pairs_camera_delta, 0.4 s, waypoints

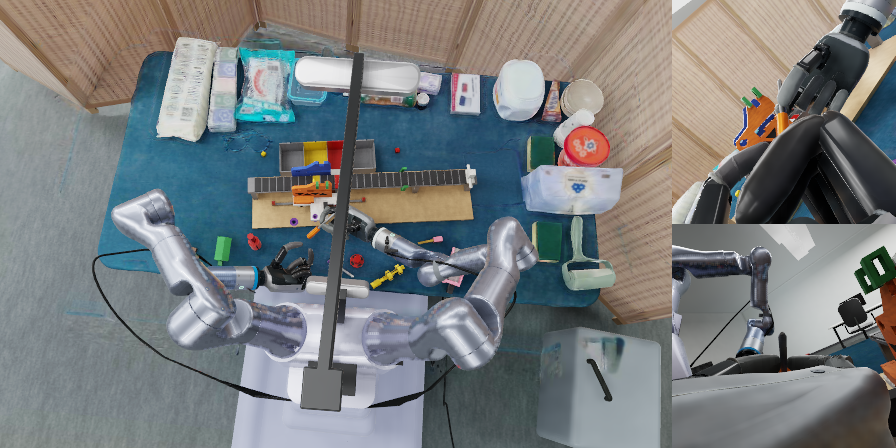R -39 2 1226, -92 3 -39, -30 -68 67, 5, tips -9 104 108, -23 119 131, -28 81 85, -45 82 78, -63 85 73. L -79 60 1229, 49 -84 23, 65 53 55, 25, tips -5 92 119, 14 120 146, 16 84 79, 34 89 74, 51 87 66. Camera 1304, 0 -29 -96

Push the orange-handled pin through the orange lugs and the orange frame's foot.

R: position x=+0 y=+0 z=+0 rotation rx=+0.1 ry=-0.1 rz=+0.0 grip=-5 thumb thumb_x=+0 thumb_y=+0 thumb_z=+0 | L: position x=+2 y=-7 z=+5 rotation rx=+5.6 ry=-0.9 rz=+3.6 grip=+5 thumb thumb_x=+0 thumb_y=+0 thumb_z=-1 index index_x=+0 index_y=-1 index_z=+0
